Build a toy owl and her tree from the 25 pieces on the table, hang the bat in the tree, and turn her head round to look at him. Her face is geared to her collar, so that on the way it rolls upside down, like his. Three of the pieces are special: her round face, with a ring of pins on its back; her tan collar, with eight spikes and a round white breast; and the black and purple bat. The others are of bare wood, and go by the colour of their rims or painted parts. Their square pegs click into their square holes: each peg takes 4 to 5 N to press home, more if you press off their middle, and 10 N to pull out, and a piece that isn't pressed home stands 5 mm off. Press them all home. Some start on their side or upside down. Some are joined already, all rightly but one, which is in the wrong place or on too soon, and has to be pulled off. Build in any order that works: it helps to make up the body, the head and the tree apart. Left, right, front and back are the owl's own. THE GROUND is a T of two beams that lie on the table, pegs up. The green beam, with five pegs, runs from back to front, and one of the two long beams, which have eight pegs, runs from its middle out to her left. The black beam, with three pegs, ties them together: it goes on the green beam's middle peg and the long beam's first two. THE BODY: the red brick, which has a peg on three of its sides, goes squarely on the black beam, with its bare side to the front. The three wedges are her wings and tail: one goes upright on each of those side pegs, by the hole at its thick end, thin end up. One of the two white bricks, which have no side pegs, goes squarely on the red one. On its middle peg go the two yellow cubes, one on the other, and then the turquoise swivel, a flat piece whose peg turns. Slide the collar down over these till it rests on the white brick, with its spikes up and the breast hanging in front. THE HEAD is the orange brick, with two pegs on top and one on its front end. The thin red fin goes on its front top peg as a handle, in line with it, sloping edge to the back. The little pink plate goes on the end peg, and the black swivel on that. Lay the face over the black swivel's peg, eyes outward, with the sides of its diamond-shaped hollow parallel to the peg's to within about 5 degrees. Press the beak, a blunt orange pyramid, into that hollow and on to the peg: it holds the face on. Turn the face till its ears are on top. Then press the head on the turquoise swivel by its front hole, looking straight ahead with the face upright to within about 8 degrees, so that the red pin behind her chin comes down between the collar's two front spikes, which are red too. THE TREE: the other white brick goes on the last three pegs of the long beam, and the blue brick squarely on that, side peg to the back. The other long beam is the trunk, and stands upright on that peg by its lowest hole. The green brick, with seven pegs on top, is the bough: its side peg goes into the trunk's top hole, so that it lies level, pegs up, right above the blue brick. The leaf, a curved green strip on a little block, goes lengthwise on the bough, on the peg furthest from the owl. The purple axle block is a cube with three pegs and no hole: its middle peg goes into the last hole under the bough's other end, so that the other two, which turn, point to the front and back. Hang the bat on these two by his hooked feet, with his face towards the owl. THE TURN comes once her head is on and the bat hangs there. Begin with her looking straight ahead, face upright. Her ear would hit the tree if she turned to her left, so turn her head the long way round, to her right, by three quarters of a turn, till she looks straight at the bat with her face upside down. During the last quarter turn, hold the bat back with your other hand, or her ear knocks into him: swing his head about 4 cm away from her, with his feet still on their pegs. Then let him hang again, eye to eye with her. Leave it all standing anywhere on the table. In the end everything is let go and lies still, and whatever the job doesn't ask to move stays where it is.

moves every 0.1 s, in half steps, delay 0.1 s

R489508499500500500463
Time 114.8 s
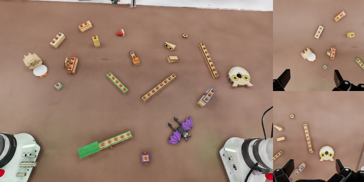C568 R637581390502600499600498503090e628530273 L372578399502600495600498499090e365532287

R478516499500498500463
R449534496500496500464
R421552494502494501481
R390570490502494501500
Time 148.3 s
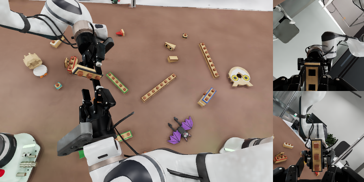C568 R463606301468510594569434530053e587537248 L466612312533491406569434531032e378549311

R504498500 L497498496
R504498500 L497498496
R504498500 L497498496
R504498500
R504498500
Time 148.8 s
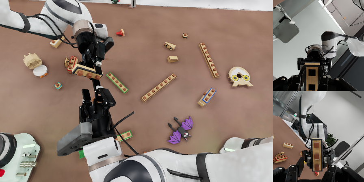C568 R463606301468510594568434530053e587537248 L466611312533491406569434531032e378549311

R504500500
R504502500
R504504500
R504504502
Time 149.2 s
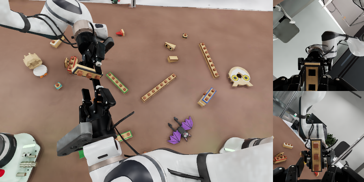C568 R463605301468510594568434530053e587537248 L466611312533491406569434530032e378549311

hold
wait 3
R496504514
R491506524
R487508538
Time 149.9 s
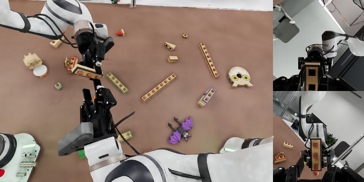C568 R464605302469510594568433530053e587537248 L466611312533491406569434530032e378549311

R480510548
R474510550
R470510550
R467510542
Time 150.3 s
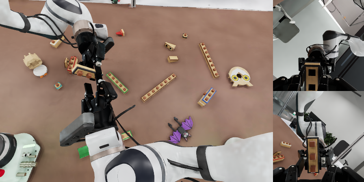C568 R464606308470511595568433530053e587537249 L466611312533491406569434530032e378549311

R466510535
R465508523
R466510517
R466510511
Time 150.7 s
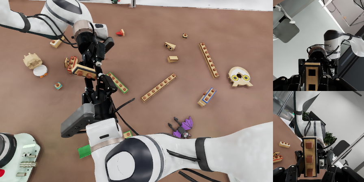C568 R464606312470511595568433530053e587537250 L466611312533491406569434530032e378549311

R467510509
R469510510
R469510510
R473510510
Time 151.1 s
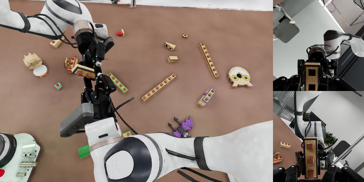C568 R463606312469511594568433530053e586538251 L466611312533491406569434530032e378549311

R481508507
R489504504
hold
R502496496
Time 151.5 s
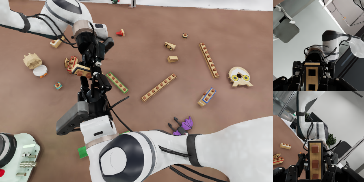C568 R459608313469511594568433530053e583539251 L466611312533491406569434530032e378549311

R505496498
R506496496499498502460
R506496496499498502460
R506496496499498502460
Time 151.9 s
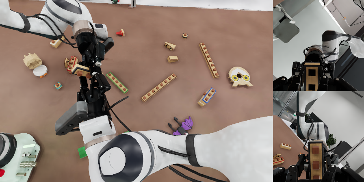C568 R459608313468510594568433530043e583540251 L466611312532491406569434530032e378549311

R508498497500500500465
R508498497500500500468 L506498501
R508498497500500500468 L506498501
R508498497500500500468 L506498501
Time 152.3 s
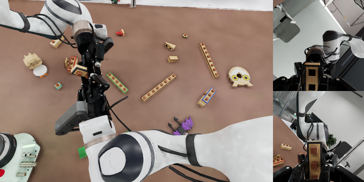C568 R459607313468510594568433530031e583540251 L465611311532491406569434530032e378549311

R508498497 L506498501
R507500499 L506498501
R507500499 L504498502
R504500500
hold
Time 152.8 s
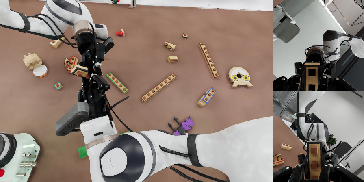C568 R459607313468510594568433531031e584539251 L466611311532491406569434530032e378549311

hold
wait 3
L501500503500498500515
L501500503500498500515
L501500503500498500515
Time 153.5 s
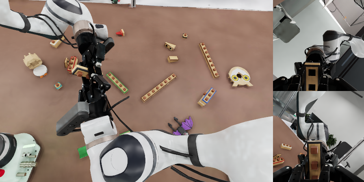C568 R460607313468510594568434531031e584539251 L466611311532491406569434530035e378549311

L499500502500498500508
hold
R497498501
R497498501 L502498496
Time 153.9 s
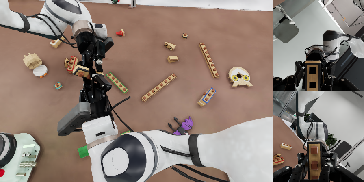C568 R460607313468510594568434531031e584539251 L466611312533491406569434531046e378549311

R497498501 L502498496
L500498496
R497498501 L500500496
R496498500 L500500496
R496498500 L498500499
R496498500 L498500504
R496498500 L492502516
L489502528
L484504543
L480504557
L476506560
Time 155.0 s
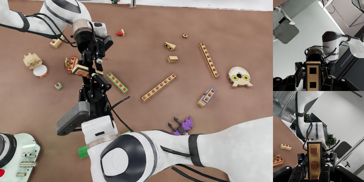C568 R460607313468510594569434531031e584539251 L465611314534492406568434531046e378549311

L477508558500506500500
R506514505496502498490 L480512546499508502500
R514526509491506500490 L483514536498510504500
R534556521479514501490 L484516524498510504500
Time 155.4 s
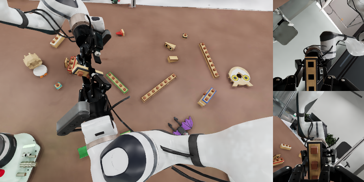C568 R460607313468511594569434530031e584539251 L464610320536491407566432532046e377551313

R552582531471520502490 L483518516500510504500
R571612542459526503490 L482518514500510504500
R587632545451532506490 L483516512500510504500
R598644542444538511490 L483516512502508505500
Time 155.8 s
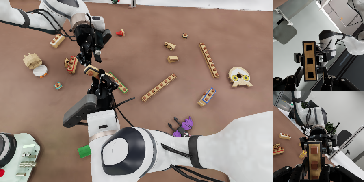C568 R468617317479524595571437531031e584539252 L464611321535490407566433532046e377552314

R604646533441542517490 L488512512500506504500
R606646519439548522490 L493508510
R608646509440552525490 L496504505
R607640498440560529490
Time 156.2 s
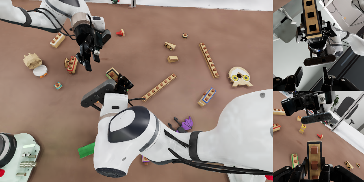C568 R483638323498551586581450531031e584539256 L462612322532491406569434530046e377554316

R605636488438566533490
R598628480440572538490 L500496496
R589618476442578539490 L500496496
R578604475445584541490 L502496496
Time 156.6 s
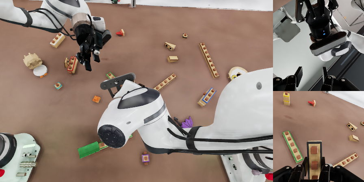C568 R498657322515576563594470514031e585539261 L462613323532491406569434530046e377555317

R568594472449586542490 L501496498
R555580477453592544490 L499498497
R548570483457594544490
R540556495462598544490
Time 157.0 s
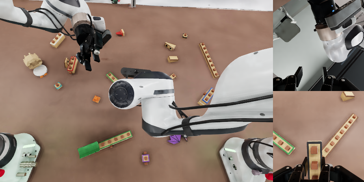C568 R507670319518593532597488479031e587539267 L462612323532490406569434530046e377555317

R534548503464600543490
R528546507472592536490
R524546509477582529490
R518548504485560522490
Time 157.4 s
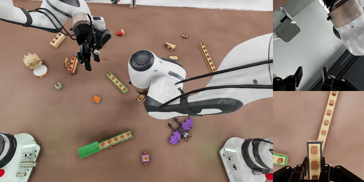C568 R512678320508599507579498439031e589539272 L462612323532490406569434530046e377555317

R512550499491544515490
R507544494496528509490
R504538491497518505490
R502526490498512504490
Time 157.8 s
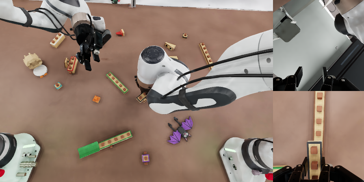C568 R513684322502600501567500426031e589540275 L462612323532491406569434530046e377555317

R502518492499512502490
R503512495499510502490
R504508497499510502490
R504506497499510502490
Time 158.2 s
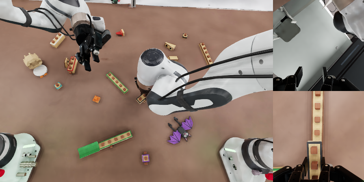C568 R513686321502600501566499425031e588541276 L462612322532491406569434530046e377554316

R504506497499510502490 L504502502
R504506497499510502490
R504506497499510502490
R504506497499508502490
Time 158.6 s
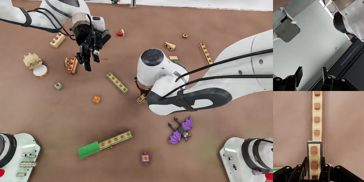C568 R513686321502600501565499424031e588541276 L462612322532491406569434530046e377554316

R504506497
R504504497
hold
hold
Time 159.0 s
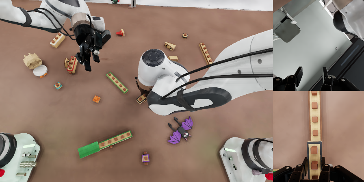C568 R514687321501600500563500422031e588542277 L462612322532491406569434530046e377554316

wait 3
R500500500
R500504500503500499490
R500506500
R500508500
R500510500
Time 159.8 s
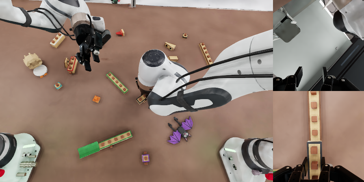C568 R514687321501600500562500422031e588542277 L462612322532491406569434530046e377554316

R500510500
R500508500
R499508502
R499506502
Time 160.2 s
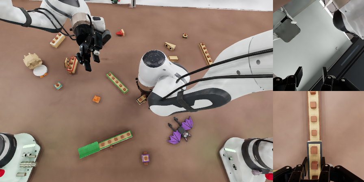C568 R514688320501600500562500422031e588542277 L462612322532491406569434530046e377554316

R499504502
R499504502
R498504504
R500502504
R501500507
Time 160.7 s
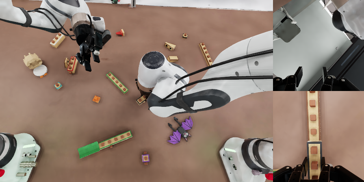C568 R513688320501600500562500422031e587542277 L462612322532491406569434530046e377554316

R501500507
R499498506
R498498504
hold
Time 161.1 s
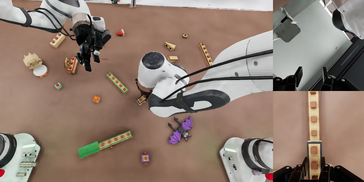C568 R514688320501600501563500422031e587542277 L462612322532491406569434530046e377554316

hold
hold
hold
hold
hold
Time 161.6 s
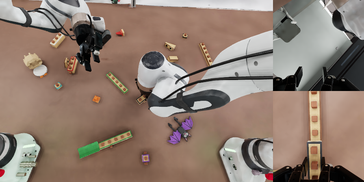C568 R513688321501600501563500422031e587542277 L462612322532491406569434530046e377554316

hold
R502504501
R502506501
R502506501
R500508500
R500508500
R499508502
R499508502
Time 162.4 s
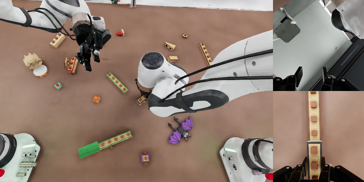C568 R514689320502600501563500422031e587542277 L462612322532491406569434530046e377554316

R497508501
R500510500
R500512500
R500510500
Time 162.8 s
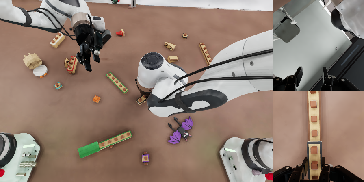C568 R514690321502600501563500422031e586543277 L462612322532491406569434530046e377554316

R500506500
hold
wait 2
R501506498
R504512495498500499490
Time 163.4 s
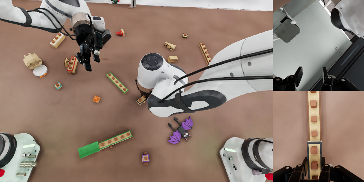C568 R514691321501600501563500422031e586543277 L462612322532491406569434530046e377554316

R508518493
R511524492
R511528490497500496490
R513534491
R514538489495500496490
R517540488495500496490
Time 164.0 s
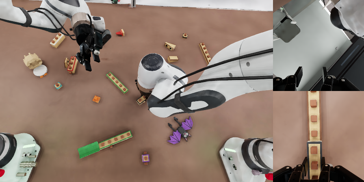C568 R514691321501600501563500422031e586544278 L462612322532491406569434530046e377554316

R518542486496500494490
R518542486494500493490
R518546484494500493490
R520550485494500493490
R521552483494500493490
R521556483494500493490
R522558482494500493490
R522558482493500492490
R522558482493500492490
R522558482493500492490
R522558482493500492490
R522558482493500492490
R522558482493500492490
R522558482493500492490
R522558482493500492490
R522558482493500492490
R515540487495500496490
R510524494497500496490
R504512495498500499490
R500500500
R500496500 L487500505
R500490500 L473500510
R500478500 L441500521
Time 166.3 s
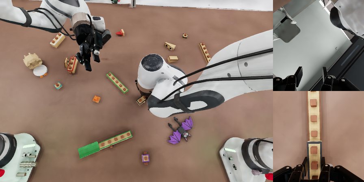C568 R514692321501600501562500422032e585544278 L462612323533491406569434530046e377554316

R501466498 L410498531
R500448500500496500490 L373498544
R501432498498492499490 L344502550
R496414500499472497490 L342502549505504503500
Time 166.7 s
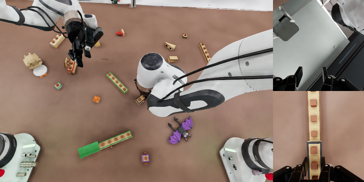C568 R512690322500600502562501422032e586543277 L451612327534488407567434533046e373555317

R488400503497454496490 L353502545507504503500
R473398510496428498490 L388502531507506503500
R464400516495410497490 L418504519507508503500
R459414521495396497490 L451506506507510503500
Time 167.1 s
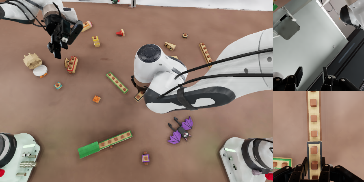C568 R508679323500600503578501438032e589540275 L432611335536488408566434535046e366555318

R455428525495390497490 L470508497505510503500
R453446524497388496490 L480508495505510504500
R449458524497388496490 L481510493505510504500
R445472523495386496490 L481510493505510504500
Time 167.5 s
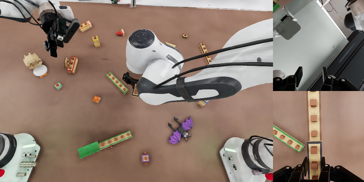C568 R501668327500600503599501487031e590540276 L429611336536488407566433534046e365555318

R443480522495386497490 L481510493505510504500
R442486524495386497490 L486506496505508503500
R442488524495386497490 L492504498504506502500
R442490524495386497490
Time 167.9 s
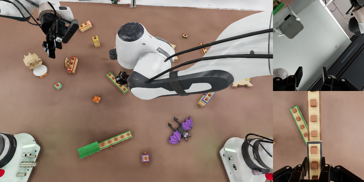C568 R493666330499600503591499542031e588543280 L427612335533491406569434531046e365555318

R441492521495386497490
R442494519495386497490
R442496519495384497490
R443500517494384499490
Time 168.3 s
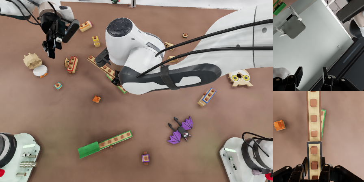C568 R486666333499600503554498584031e585548285 L427612335532492406569434529046e365555318

R443504517494384499490
R444512516494386499490
R445518514496386500490
R444532511496386500490
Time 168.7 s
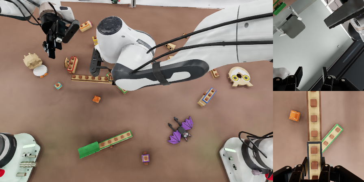C568 R478668336499600503500497600031e581554291 L427613335532491406569434529046e365555318

R445544509494388499490
R453556506494402499490
R457564506493416501490
R469558505493440501490
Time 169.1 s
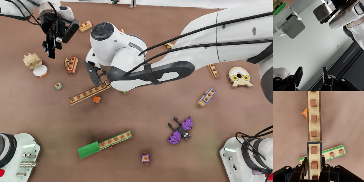C568 R472676337499600503449497586031e577563296 L427612335532491406569434529046e365555318

R476550504493458501490
R481530502494474504490
R484516501494484504490
R486506496494490504490
